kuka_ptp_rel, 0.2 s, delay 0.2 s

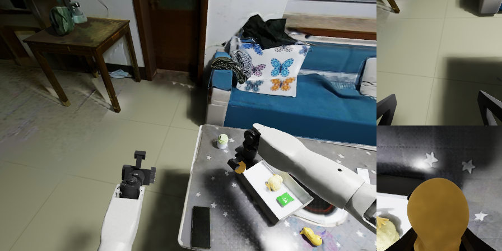R joints -44 -35 62 75 35 0 79, 619 -193 115, -1 -1 -100, 82 57 -1, 37. L joints -5 8 -1 -97 -1 41 0, 596 275 116, 77 7 -64, -3 -99 -15, 89. Torso joints -205. Base. Camera 158 61 856, 69 1 -72, 1 -100 0

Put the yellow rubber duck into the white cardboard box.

R: PTP_REL {A1 0.18, A2 -1.56, A3 -0.76, A4 -1.28, A5 -0.58, A6 -0.15, A7 -1.02}
R: GRIP(0.0)
L: GRIP(89.8)
